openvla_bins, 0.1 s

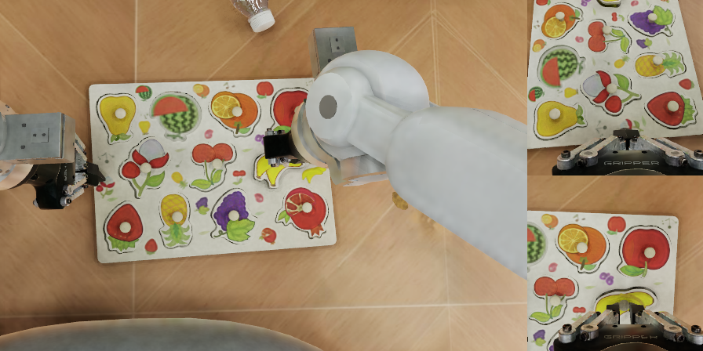R 26 -22 851, -19 11 97, 98 -9 20, 11. L -193 4 816, 25 14 96, 1 99 -15, 0. Camera 846, 18 -15 -97

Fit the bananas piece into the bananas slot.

128 127 129 128 128 127 19 128 128 128 128 128 128 0
